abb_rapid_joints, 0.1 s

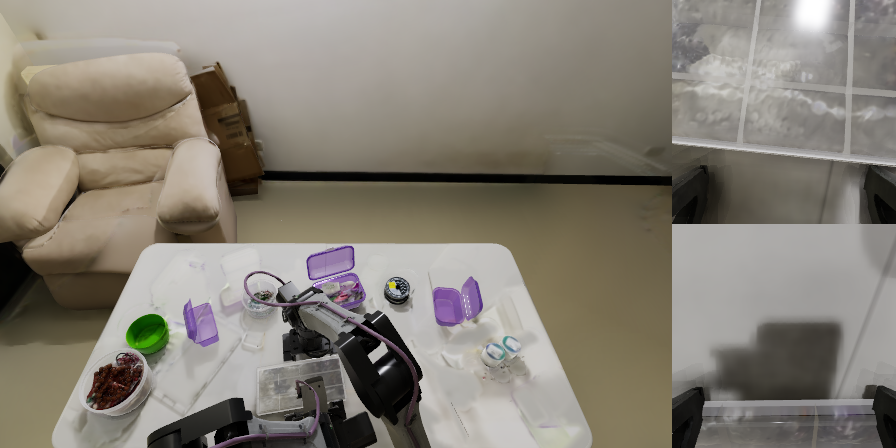R joints 38 123 87 -55 0 29, 310 41 20, -2 -1 -100, 15 -99 1, 89. L joints -69 92 33 -27 -36 -82, 172 32 15, 57 16 -81, 25 -97 -2, 80. Camera -55 -18 911, 68 0 -73, 0 -100 0
T_ROB_R: MoveAbsJ [37.6,123.4,86.7,-54.7,-0.5,29.1], vmax, fine, tool0;
T_ROB_R: g_MoveTo 88.9;
T_ROB_L: MoveAbsJ [-68.7,91.9,32.9,-27.3,-36.0,-81.8], vmax, fine, tool0;
T_ROB_L: g_MoveTo 79.9;

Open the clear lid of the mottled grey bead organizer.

T_ROB_R: MoveAbsJ [37.8,123.4,86.4,-56.0,-0.9,28.9], vmax, fine, tool0;
T_ROB_R: g_MoveTo 89.6;
T_ROB_L: MoveAbsJ [-67.2,90.6,34.0,-29.8,-36.4,-81.1], vmax, fine, tool0;
T_ROB_L: g_MoveTo 80.4;
